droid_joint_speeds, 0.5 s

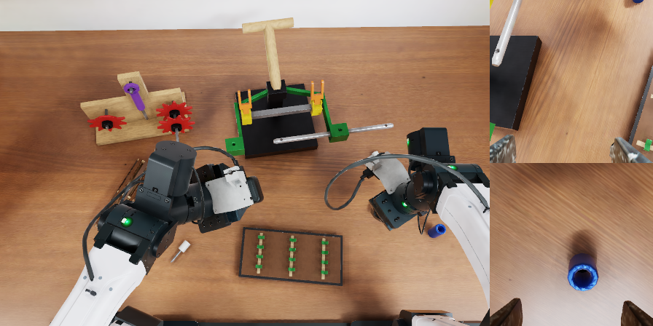R joints -1 81 50 -51 -7 -33, 251 -230 74, 13 12 -98, 54 -84 -3, 51. L joints -22 62 48 -33 27 45, 247 60 197, 38 -66 -65, -93 -28 -25, 49. Camera 25 41 881, 37 2 -93, 0 -100 -2

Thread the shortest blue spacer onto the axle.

[0.00, 0.00, 0.00, 0.00, -0.01, 0.00, 0.44, 0.00, 0.00, 0.00, 0.00, 0.00, 0.00, 0.48]
